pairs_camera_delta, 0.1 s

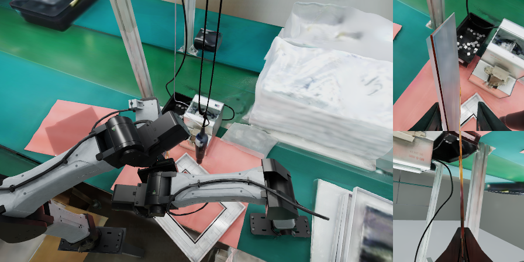R -107 75 684, -8 -54 84, -98 21 4, 2. L -116 -2 640, -5 -26 97, 99 -16 1, 32. Camera 858, 0 -52 -85

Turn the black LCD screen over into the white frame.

R: position x=+2 y=+0 z=-8 rotation rx=-0.6 ry=-2.5 rz=+1.9 grip=-2 | L: position x=-2 y=+1 z=-26 rotation rx=+1.2 ry=-0.7 rz=-0.7 grip=+1
